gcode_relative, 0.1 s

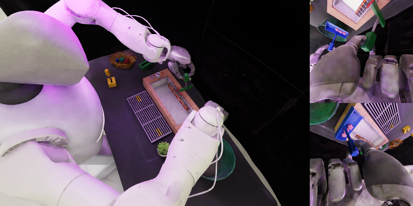R 540 -211 224, 1 21 -98, -100 -1 -1, 19, tips -46 -81 197, -43 -108 195, -26 -77 97, -6 -79 92, 12 -86 83. L 603 6 218, 14 -36 -92, 98 -5 17, 17, tips -44 83 193, -43 113 194, -27 81 94, -5 83 90, 13 89 80. Camera 208 -429 891, 24 47 -85, 89 -46 0

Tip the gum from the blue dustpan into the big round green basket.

T1 G91 G1 X-1.0 Y-21.8 Z-0.3 A0.5 B-0.1 C0.1 S0.0
T2 G91 G1 X-1.2 Y7.3 Z7.6 A0.0 B0.0 C0.0 S0.0
